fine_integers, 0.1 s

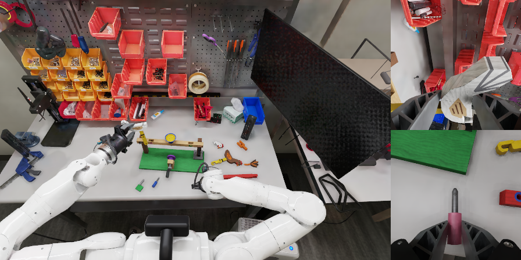R 343 -136 49, 39 8 -92, 20 -98 0, 16. L 507 203 309, 90 -41 -18, 21 2 98, 34. Camera -81 -61 1046, 62 -2 -78, 0 -100 3
34348,-13629,4916,-30216,-2983,-6254,1551,50725,20303,30865,14700,10608,7499,3411

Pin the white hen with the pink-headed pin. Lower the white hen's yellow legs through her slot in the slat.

34340,-13605,4908,-30211,-2972,-6254,0,51749,19278,31164,14952,9484,7863,0
